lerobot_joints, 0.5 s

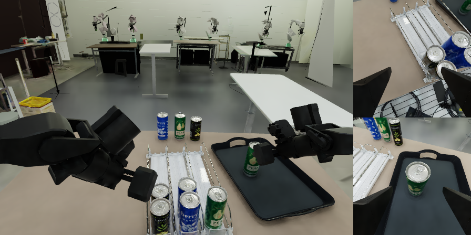R joints 11 94 65 -14 -7 -6, 445 -302 143, 70 26 -67, 35 -94 0, 86. L joints -55 89 80 -50 -18 -29, 262 125 187, 53 -22 -82, -37 -93 1, 86. Camera -91 12 552, 88 -1 -47, 0 -100 2
{"right_j1.pos": 11.2, "right_j2.pos": 93.5, "right_j3.pos": 65.1, "right_j4.pos": -13.6, "right_j5.pos": -6.6, "right_j6.pos": -6.0, "right_grip.pos": 100, "left_j1.pos": -55.4, "left_j2.pos": 89.0, "left_j3.pos": 79.5, "left_j4.pos": -50.0, "left_j5.pos": -18.2, "left_j6.pos": -29.0, "left_grip.pos": 100}

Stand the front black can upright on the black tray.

{"right_j1.pos": 11.2, "right_j2.pos": 93.5, "right_j3.pos": 65.1, "right_j4.pos": -13.6, "right_j5.pos": -6.6, "right_j6.pos": -6.0, "right_grip.pos": 100, "left_j1.pos": -69.5, "left_j2.pos": 94.2, "left_j3.pos": 81.2, "left_j4.pos": -51.4, "left_j5.pos": -22.8, "left_j6.pos": -36.5, "left_grip.pos": 100}
